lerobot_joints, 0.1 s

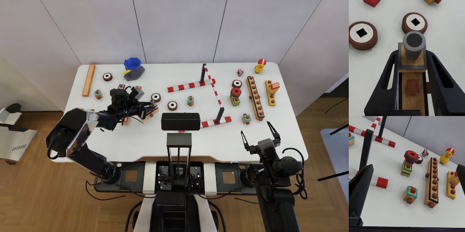R joints -1 16 -10 -4 16 -22, 133 -289 188, 97 24 -2, 23 -90 37, 96. L joints -21 91 -26 -31 -29 7, 290 139 95, 51 -70 -51, -74 -65 15, 31. Camera -173 1 859, 47 3 -88, 3 -100 -2
{"right_j1.pos": -1.4, "right_j2.pos": 15.9, "right_j3.pos": -10.2, "right_j4.pos": -4.1, "right_j5.pos": 15.9, "right_j6.pos": -22.3, "right_grip.pos": 100, "left_j1.pos": -20.7, "left_j2.pos": 91.4, "left_j3.pos": -26.4, "left_j4.pos": -30.8, "left_j5.pos": -28.9, "left_j6.pos": 7.5, "left_grip.pos": 32}

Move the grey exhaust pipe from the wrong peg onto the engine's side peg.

{"right_j1.pos": 1.6, "right_j2.pos": 30.4, "right_j3.pos": -18.6, "right_j4.pos": -9.0, "right_j5.pos": 25.7, "right_j6.pos": -40.4, "right_grip.pos": 87, "left_j1.pos": -31.4, "left_j2.pos": 89.6, "left_j3.pos": -33.4, "left_j4.pos": -32.3, "left_j5.pos": -20.6, "left_j6.pos": -14.0, "left_grip.pos": 0}
